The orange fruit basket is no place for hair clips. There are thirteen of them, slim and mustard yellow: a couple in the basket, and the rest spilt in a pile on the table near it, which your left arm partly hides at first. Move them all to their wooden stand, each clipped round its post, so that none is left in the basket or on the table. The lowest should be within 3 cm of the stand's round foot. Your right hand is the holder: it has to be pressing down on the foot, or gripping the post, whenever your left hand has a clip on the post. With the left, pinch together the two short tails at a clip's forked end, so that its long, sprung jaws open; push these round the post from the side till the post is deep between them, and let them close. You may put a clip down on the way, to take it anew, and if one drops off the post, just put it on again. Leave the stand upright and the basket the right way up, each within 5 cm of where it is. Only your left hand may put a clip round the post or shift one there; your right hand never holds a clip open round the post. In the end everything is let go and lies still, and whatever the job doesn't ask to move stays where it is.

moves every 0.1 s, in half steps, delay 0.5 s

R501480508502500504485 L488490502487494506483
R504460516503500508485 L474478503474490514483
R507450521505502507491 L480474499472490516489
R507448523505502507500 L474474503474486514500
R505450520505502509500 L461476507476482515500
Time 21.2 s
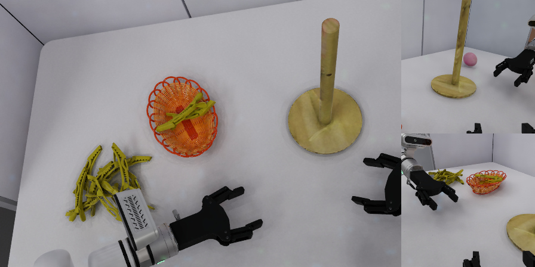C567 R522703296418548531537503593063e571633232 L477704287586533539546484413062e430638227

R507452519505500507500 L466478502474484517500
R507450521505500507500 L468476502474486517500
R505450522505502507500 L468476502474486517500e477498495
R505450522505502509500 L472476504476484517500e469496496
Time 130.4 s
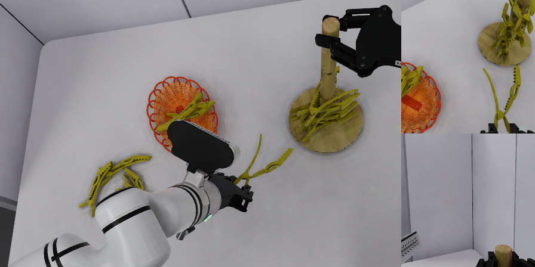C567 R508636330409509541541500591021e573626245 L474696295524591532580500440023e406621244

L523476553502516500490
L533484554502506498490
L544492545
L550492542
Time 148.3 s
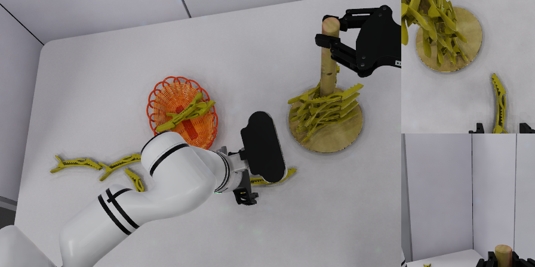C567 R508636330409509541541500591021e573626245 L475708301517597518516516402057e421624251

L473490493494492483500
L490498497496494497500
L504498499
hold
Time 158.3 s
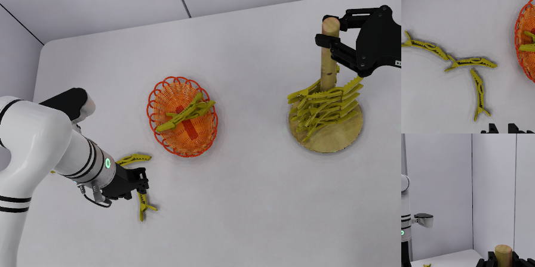C567 R508636330409509541541500591021e573626245 L427692292503600499595498530022e408622246

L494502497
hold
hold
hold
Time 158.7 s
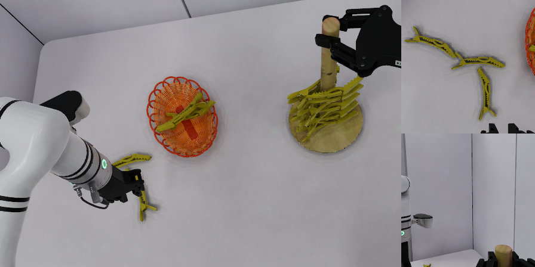C567 R508636330409509541541500591021e573626245 L425693292501600498594499534022e408622245

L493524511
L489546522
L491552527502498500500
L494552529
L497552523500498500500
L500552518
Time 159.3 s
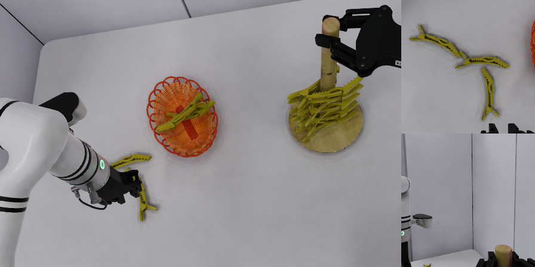C567 R508636330409509541541500591021e573626245 L424694292501600497593500536022e408622245

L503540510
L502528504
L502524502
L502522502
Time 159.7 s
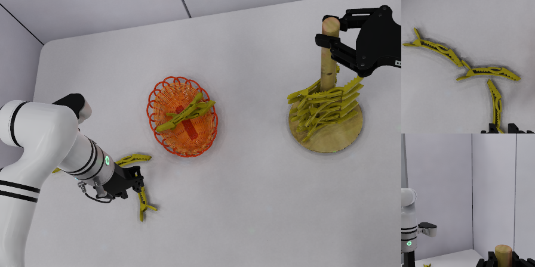C567 R508636330409509541541500591021e573626245 L421705296500600497593501537022e411622247

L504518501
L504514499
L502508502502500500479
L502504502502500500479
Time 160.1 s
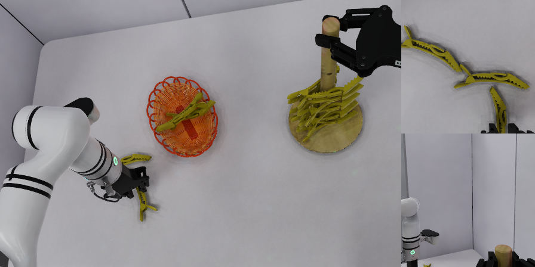C567 R508636330409509541541500591021e573626245 L421713298500600497593501538022e413623249

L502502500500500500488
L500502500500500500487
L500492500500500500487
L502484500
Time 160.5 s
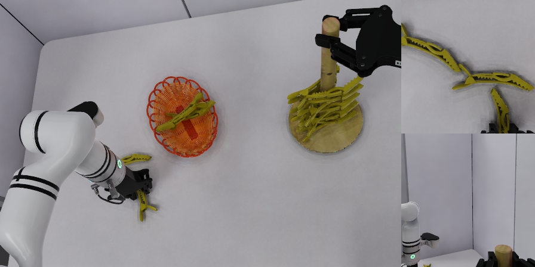C567 R508636330409509541541500591021e573626245 L421716298500600497592501538021e415623249

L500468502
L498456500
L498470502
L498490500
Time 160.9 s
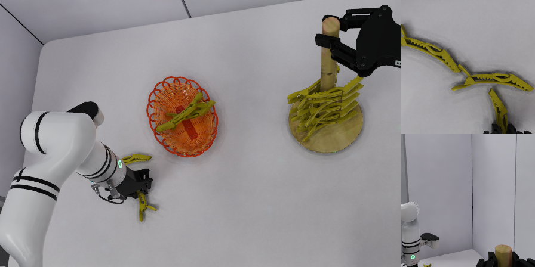C567 R508636330409509541541500591021e573626245 L421716298500600498593500538014e414623248

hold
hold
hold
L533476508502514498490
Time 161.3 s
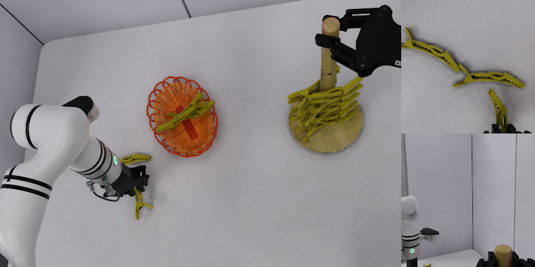C567 R508636330409509541541500591021e573626245 L421710298500600498593501538014e413623248

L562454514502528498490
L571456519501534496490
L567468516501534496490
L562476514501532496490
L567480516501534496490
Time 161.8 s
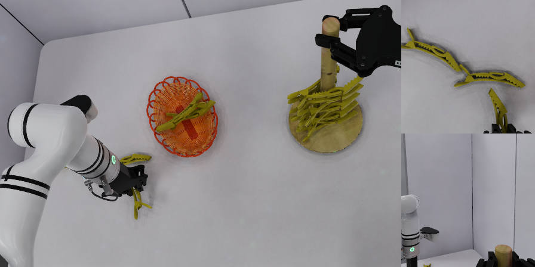C567 R508636330409509541541500591021e573626245 L422709298500600497593501536014e413622249

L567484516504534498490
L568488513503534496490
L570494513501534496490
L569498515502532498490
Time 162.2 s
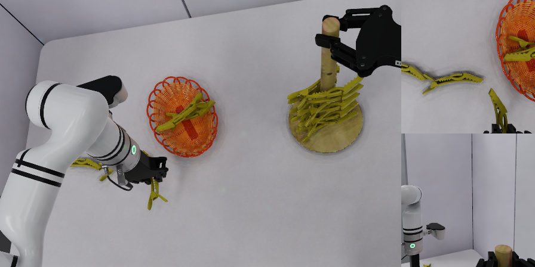C567 R508636330409509541541500591021e573626245 L435701301502600498599498514014e416621253

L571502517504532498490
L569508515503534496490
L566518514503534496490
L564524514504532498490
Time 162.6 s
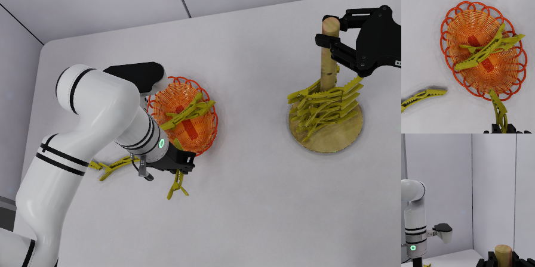C567 R508636330409509541541500591021e573626245 L448698304504600499599496489014e421619257

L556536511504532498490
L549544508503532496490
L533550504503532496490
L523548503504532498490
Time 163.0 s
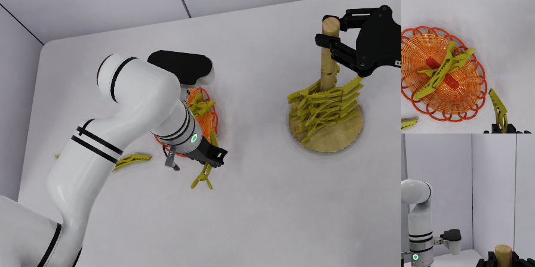C567 R508636330409509541541500591021e573626245 L461699307506600500594494465014e429617262

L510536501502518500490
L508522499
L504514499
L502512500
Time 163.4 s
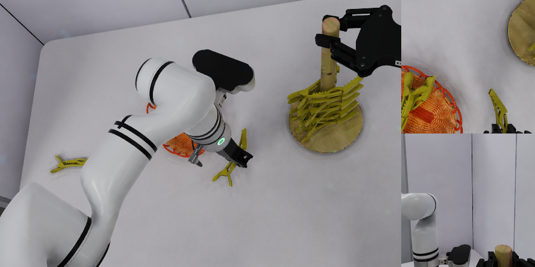C567 R508636330409509541541500591021e573626245 L471707309509600501582493443014e437616264

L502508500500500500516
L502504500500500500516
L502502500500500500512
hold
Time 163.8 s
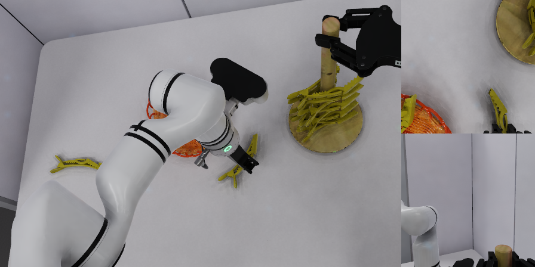C567 R508636330409509541541500591021e573626245 L473714309509600501575494435014e441616264

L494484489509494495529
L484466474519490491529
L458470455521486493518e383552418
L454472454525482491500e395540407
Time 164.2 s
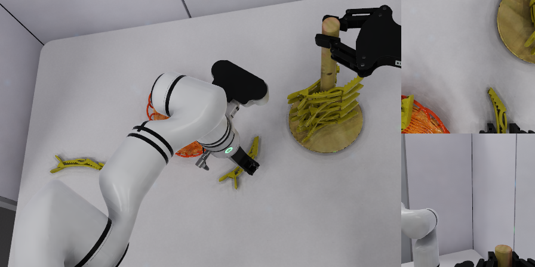C567 R508636330409509541541500591021e573626245 L473716309509600501575494435027e441617263

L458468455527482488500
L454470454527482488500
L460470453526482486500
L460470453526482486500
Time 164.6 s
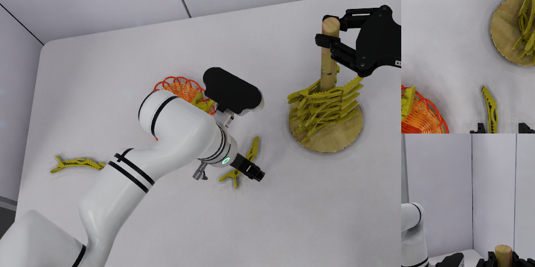C567 R508636330409509541541500591021e573626245 L473710306514598512578496438055e430624254

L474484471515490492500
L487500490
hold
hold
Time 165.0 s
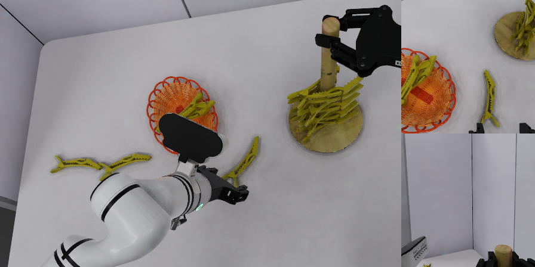C567 R508636330409509541541500591021e573626245 L466703298520592533585500448056e413631234

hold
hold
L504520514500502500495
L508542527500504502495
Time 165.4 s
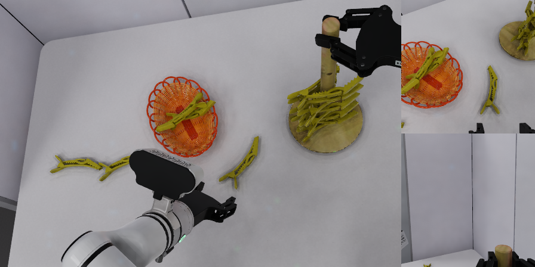C567 R508636330409509541541500591021e573626245 L462700293523588542588500453056e408632218

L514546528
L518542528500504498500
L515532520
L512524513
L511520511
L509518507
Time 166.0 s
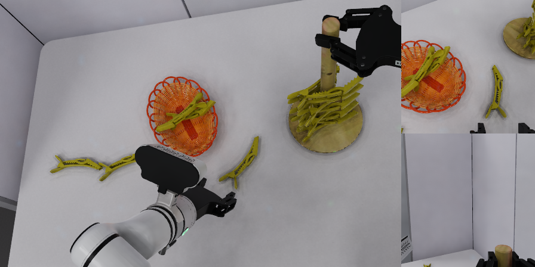C567 R508636330409509541541500591021e573626245 L462705296522588542588501452053e409632220

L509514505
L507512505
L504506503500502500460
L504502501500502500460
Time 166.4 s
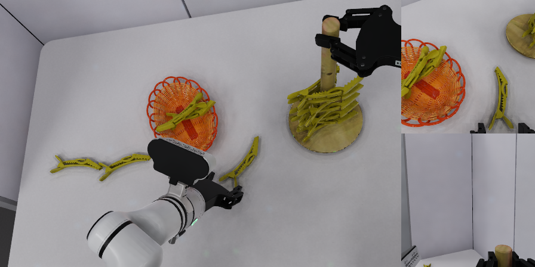C567 R508636330409509541541500591021e573626245 L464712300523588542587501451052e412633224

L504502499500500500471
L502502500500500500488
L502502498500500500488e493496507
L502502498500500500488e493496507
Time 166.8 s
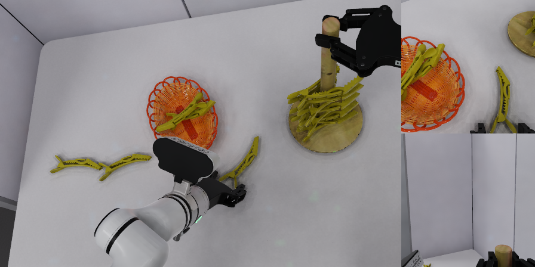C567 R508636330409509541541500591021e573626245 L465715302523588542587501451046e414633225

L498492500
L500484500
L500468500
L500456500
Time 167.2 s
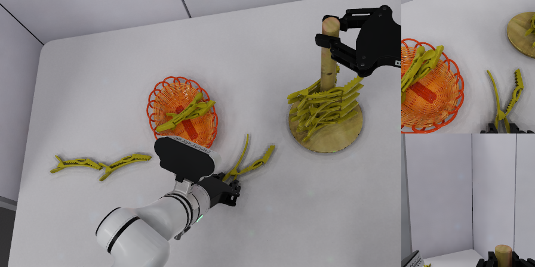C567 R508636330409509541541500591021e573626245 L465715302523588542587501450023e414633225

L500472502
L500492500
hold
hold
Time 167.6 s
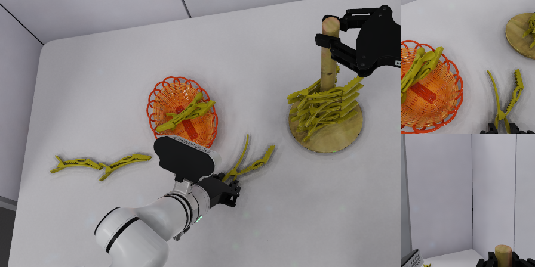C567 R508636330409509541541500591021e573626245 L465713301523588542587501450023e412633226

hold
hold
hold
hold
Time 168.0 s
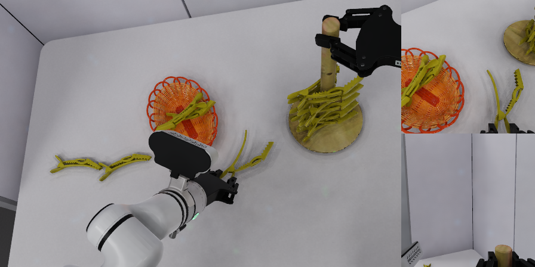C567 R508636330409509541541500591021e573626245 L465708302523588542587501450023e411632226

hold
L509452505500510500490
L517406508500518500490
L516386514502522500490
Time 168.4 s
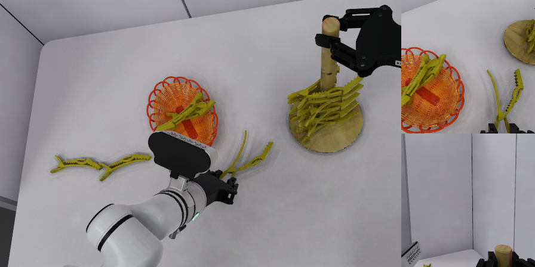C567 R508636330409509541541500591021e573626245 L465708301523588542587501450023e411632227

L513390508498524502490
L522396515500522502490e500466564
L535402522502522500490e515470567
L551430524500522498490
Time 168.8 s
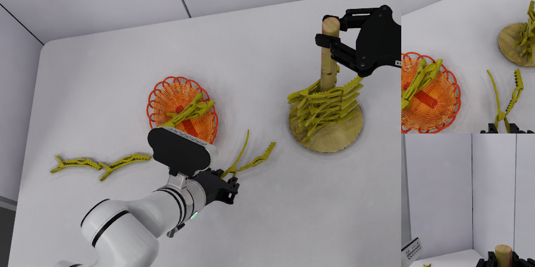C567 R508636330409509541541500591021e573626245 L467702302526588541585500447023e409630230

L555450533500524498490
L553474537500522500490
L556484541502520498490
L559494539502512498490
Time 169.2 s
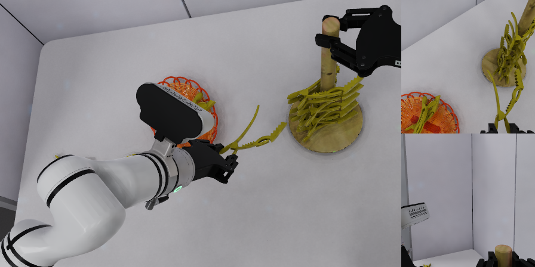C567 R508636330409509541541500591021e573626245 L471679305532588536575500434023e406622243

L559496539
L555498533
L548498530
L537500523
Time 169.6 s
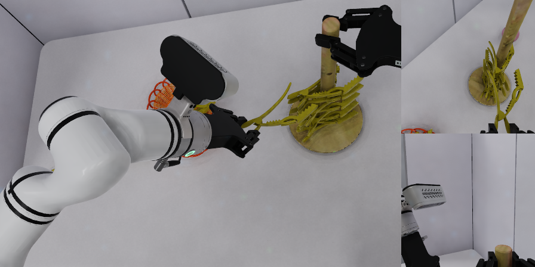C567 R508636330409509541541500591021e573626245 L482670312538587531563500422023e412616255

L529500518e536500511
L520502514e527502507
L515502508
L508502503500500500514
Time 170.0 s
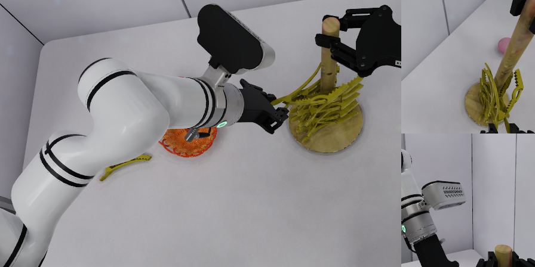C567 R508636330409509541541500591021e573626245 L493669319540587530561500420023e421613262

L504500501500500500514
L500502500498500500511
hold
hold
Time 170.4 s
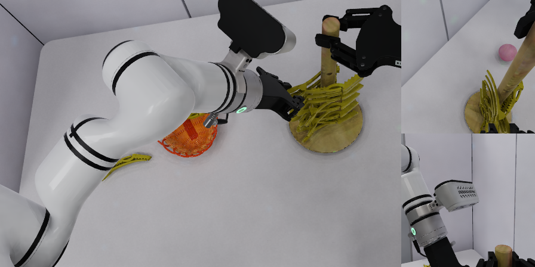C567 R508636330409509541541500591021e573626245 L498669323540587530560500420023e427612265

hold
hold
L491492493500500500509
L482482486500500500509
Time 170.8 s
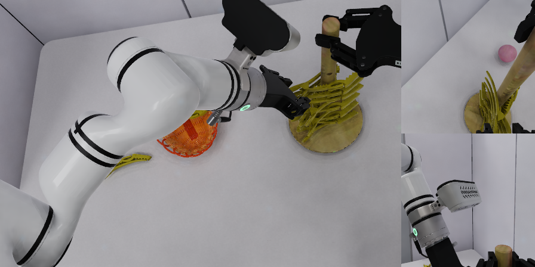C567 R508636330409509541541500591021e573626245 L499669324540587530560500420035e428612265

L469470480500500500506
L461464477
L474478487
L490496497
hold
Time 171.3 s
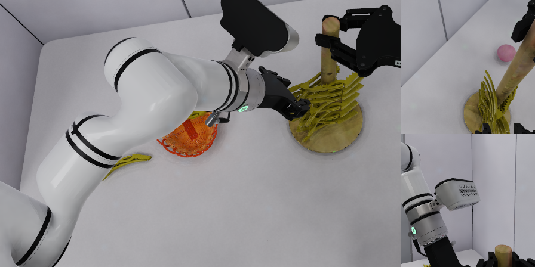C567 R508636330409509541541500591021e573626245 L499668323540587530560500420039e427612265

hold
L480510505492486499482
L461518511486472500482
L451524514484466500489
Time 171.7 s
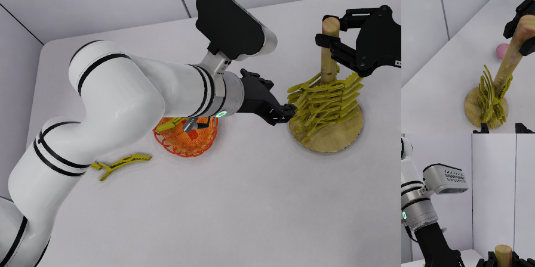C567 R508636330409509541541500591021e573626245 L493662319540587530560500420044e422611264

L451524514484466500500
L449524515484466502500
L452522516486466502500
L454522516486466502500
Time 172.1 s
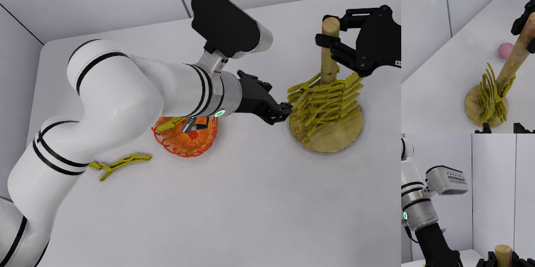C567 R508636330409509541541500591021e573626245 L491664320539588529565496424034e422611264

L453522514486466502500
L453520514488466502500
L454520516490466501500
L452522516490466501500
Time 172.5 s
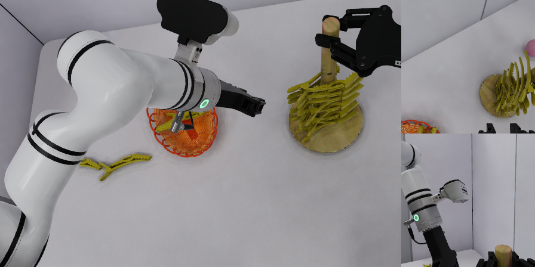C567 R508636330409509541541500591021e573626245 L481669323531591527582488445028e421611264

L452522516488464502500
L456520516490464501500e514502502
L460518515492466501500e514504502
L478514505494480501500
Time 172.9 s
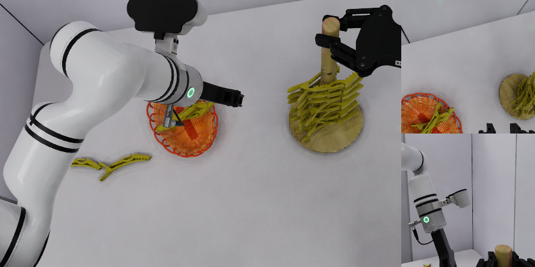C567 R508636330409509541541500591021e573626245 L471673326524594525594485469028e422611264

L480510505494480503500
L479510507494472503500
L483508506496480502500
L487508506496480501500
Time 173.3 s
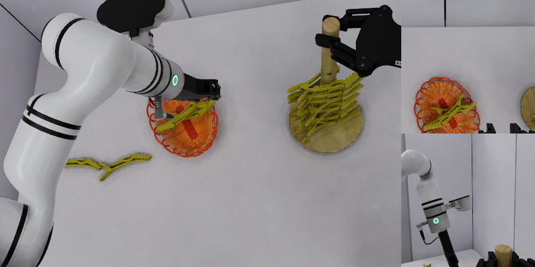C567 R508636330409509541541500591021e573626245 L461677329517596524599484496028e423611265

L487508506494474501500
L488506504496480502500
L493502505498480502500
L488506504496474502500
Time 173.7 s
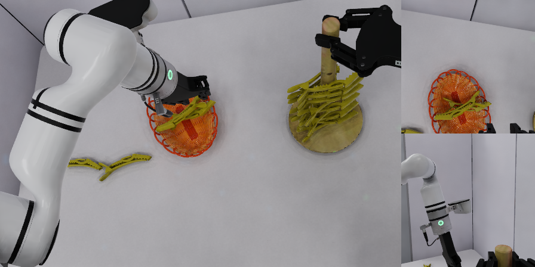C567 R508636330409509541541500591021e573626245 L457680330511597522598485514028e425610266

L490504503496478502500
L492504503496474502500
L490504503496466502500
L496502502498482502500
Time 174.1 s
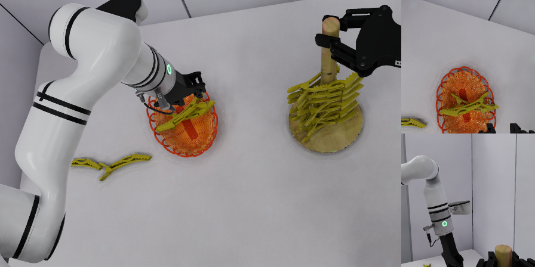C567 R508636330409509541541500591021e573626245 L454681331507598521594487531028e427609267

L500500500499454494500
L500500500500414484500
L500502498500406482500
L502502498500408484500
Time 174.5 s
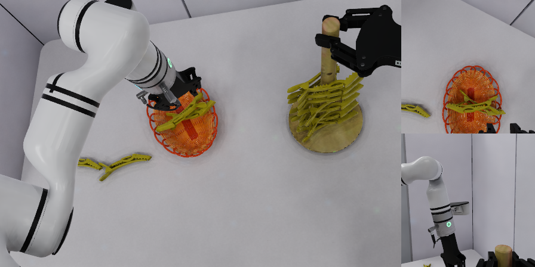C567 R508636330409509541541500591021e573626245 L451682332501598519586489550028e430608268

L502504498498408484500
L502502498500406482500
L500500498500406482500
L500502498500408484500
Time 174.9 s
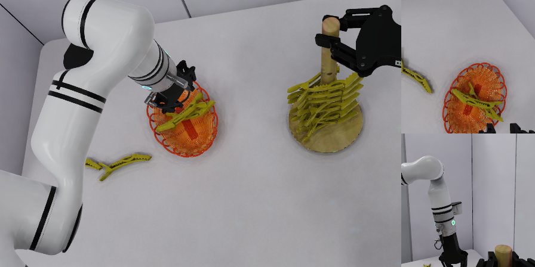C567 R508636330409509541541500591021e573626245 L451682332500598519552484584028e433608269

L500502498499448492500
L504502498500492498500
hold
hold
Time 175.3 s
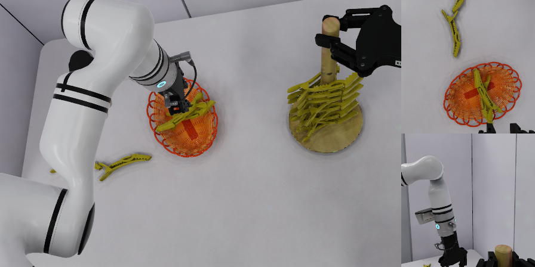C567 R508636330409509541541500591021e573626245 L451682332500598519479482596028e435610268

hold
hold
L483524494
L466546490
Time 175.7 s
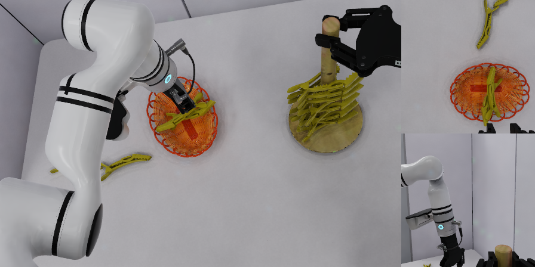C567 R508636330409509541541500591021e573626245 L451682332500598518450484585028e437611267

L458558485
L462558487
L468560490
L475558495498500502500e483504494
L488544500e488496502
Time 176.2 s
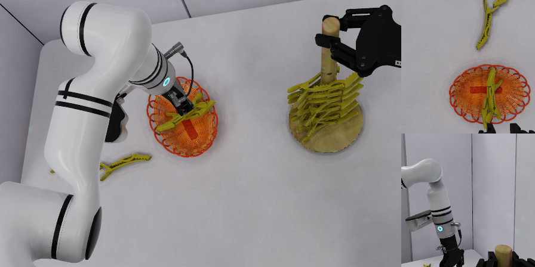C567 R508636330409509541541500591021e573626245 L449685332501598519450484585028e436613266

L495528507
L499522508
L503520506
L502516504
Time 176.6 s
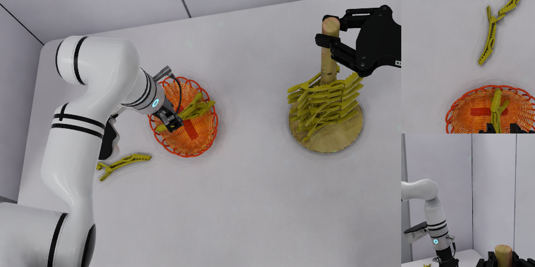C567 R508636330409509541541500591021e573626245 L442698329500598518450484585028e433617263

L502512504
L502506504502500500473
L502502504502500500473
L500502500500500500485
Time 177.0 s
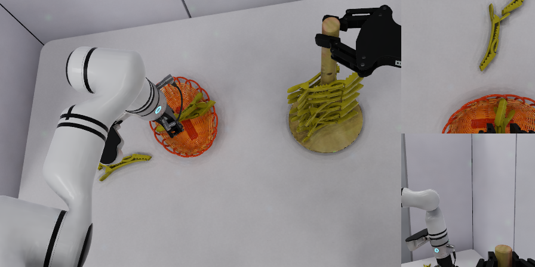C567 R508636330409509541541500591021e573626245 L441704330499598518450484585028e432616264

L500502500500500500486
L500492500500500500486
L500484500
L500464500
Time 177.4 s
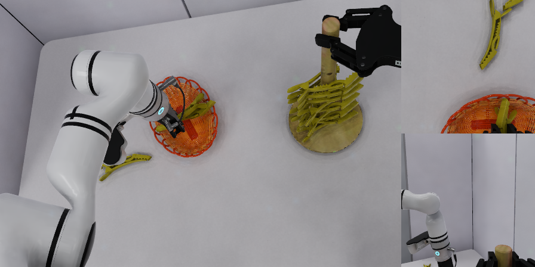C567 R508636330409509541541500591021e573626245 L441706331499598518450484585016e433615264

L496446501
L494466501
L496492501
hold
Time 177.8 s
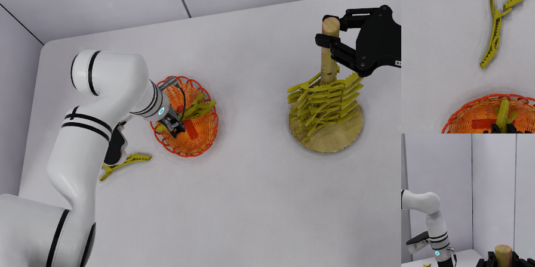C567 R508636330409509541541500591021e573626245 L442705331500598518451484585015e433616264

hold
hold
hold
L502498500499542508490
